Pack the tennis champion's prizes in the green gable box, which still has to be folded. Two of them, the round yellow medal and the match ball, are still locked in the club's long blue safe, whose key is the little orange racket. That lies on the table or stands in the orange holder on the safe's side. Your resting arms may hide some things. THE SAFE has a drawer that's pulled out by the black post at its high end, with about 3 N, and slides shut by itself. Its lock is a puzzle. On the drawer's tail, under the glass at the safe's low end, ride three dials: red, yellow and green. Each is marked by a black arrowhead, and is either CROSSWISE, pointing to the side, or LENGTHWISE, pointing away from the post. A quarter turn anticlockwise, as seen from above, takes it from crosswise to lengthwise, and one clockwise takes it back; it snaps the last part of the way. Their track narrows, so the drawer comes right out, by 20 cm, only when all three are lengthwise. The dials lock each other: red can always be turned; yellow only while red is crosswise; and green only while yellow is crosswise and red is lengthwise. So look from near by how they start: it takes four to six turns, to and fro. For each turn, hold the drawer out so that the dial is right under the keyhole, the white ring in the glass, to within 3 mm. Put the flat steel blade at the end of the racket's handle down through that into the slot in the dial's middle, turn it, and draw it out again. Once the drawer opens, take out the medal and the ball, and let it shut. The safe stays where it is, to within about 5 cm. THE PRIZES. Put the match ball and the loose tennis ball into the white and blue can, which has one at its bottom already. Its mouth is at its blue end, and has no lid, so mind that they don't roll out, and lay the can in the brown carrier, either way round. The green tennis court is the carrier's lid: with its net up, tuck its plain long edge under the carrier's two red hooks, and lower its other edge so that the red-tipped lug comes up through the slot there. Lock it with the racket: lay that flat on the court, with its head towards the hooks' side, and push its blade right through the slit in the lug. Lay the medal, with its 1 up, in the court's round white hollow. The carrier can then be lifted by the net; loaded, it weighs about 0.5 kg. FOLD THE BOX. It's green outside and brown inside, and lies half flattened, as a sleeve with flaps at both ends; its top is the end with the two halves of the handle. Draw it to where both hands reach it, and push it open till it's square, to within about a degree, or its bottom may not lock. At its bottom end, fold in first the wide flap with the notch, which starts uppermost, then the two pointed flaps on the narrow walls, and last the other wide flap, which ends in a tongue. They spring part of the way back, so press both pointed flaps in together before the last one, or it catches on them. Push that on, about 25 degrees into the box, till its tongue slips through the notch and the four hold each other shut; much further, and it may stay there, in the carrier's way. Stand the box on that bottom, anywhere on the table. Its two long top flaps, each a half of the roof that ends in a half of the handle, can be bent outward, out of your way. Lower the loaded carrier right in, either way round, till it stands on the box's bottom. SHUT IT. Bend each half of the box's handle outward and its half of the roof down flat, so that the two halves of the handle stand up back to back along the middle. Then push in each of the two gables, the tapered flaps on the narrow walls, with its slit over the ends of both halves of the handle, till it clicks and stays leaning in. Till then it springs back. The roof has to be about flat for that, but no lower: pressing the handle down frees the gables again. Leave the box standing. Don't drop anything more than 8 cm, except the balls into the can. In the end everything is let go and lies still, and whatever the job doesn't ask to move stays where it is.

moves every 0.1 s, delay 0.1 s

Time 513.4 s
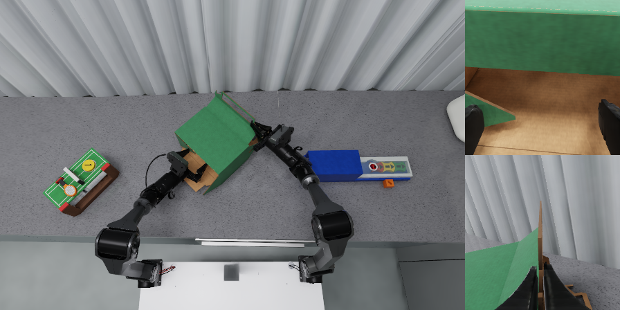C568 R517721372428499570568518571002 L466753353558533574578502438090

L491506491
L479505479
L480505477
L479497474
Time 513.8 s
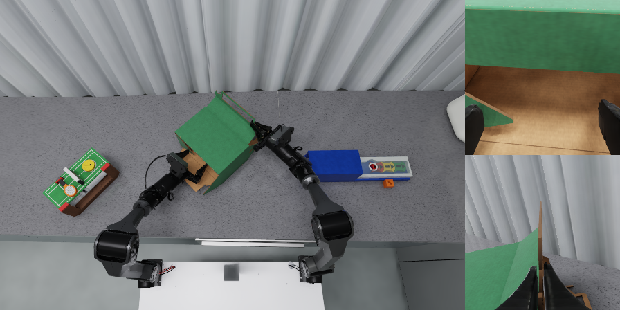C568 R517721372428499570568518571002 L463753350558533575579502438090

L480490471497500499500
L480488471497499499500
L493495467496500499500
L506502463495500500500
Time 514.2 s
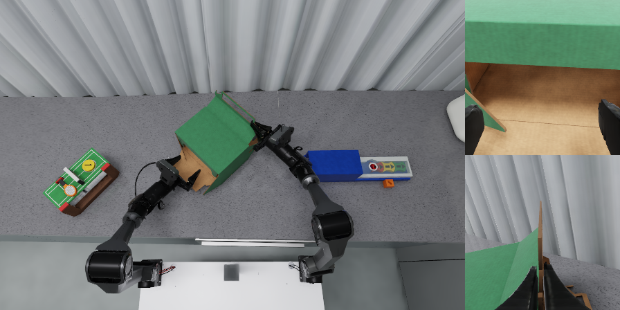C568 R517721372428499570568518571002 L458747341558531575579503438090

L511508463494499500500
L516512464494499500500
L518514467494499500500
L520515468495499501500
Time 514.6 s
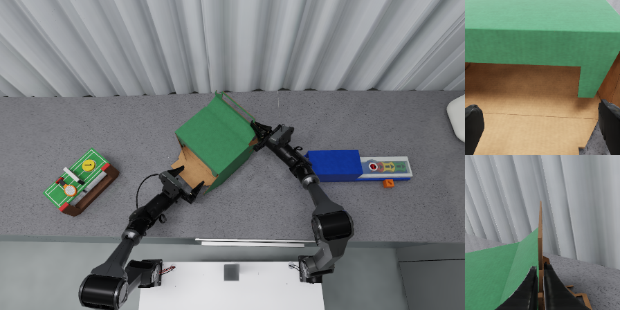C568 R517721372428499570568518571002 L463744329560531574577502436090

L513515478495498501500
L511526485496498502500
L513535489496499502500
L505538500496499503500
